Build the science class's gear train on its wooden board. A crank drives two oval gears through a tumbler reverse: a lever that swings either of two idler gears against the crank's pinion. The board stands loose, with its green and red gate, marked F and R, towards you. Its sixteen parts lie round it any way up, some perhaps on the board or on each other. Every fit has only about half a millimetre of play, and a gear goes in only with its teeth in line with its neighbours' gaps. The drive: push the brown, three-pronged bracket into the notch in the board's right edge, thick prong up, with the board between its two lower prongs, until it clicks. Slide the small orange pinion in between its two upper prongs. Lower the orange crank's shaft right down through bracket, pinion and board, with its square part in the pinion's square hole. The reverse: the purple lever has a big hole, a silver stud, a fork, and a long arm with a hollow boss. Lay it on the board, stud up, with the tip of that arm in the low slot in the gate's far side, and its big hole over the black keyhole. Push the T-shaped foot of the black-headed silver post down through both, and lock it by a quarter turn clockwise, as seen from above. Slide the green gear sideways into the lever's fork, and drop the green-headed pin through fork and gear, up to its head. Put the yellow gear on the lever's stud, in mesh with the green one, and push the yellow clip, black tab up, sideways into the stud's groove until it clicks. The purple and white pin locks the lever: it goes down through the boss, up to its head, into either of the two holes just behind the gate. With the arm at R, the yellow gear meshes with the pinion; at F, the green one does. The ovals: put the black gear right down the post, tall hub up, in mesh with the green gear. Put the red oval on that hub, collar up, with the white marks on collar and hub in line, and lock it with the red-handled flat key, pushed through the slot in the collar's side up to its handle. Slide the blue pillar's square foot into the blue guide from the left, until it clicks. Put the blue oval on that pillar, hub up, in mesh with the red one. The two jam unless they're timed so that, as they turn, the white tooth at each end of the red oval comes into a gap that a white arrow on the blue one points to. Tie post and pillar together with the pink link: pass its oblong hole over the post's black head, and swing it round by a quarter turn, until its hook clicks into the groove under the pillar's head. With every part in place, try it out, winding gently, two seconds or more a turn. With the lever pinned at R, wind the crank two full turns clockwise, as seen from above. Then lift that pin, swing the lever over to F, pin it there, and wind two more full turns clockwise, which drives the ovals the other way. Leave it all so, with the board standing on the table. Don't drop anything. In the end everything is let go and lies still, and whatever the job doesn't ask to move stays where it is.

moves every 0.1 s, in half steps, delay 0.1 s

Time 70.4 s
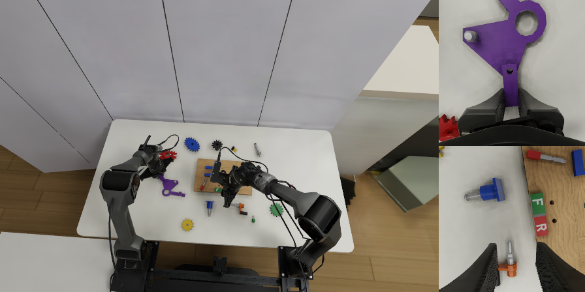C561 R506741331475597507521499598032 L430774361499600496420497439016

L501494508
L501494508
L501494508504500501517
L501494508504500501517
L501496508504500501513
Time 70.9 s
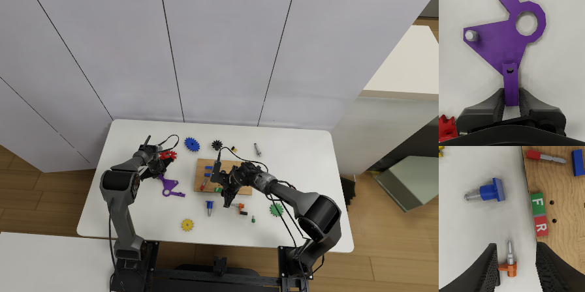C561 R506741331475597507521499598032 L430774361499600497421498439025

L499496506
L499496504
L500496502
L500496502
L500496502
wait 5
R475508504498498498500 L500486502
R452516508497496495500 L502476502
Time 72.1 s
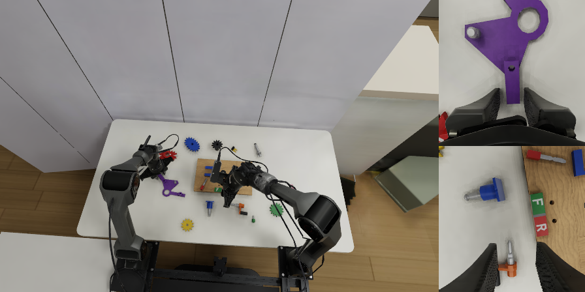C561 R506741331475596507521499598032 L430774362499600498421498439032

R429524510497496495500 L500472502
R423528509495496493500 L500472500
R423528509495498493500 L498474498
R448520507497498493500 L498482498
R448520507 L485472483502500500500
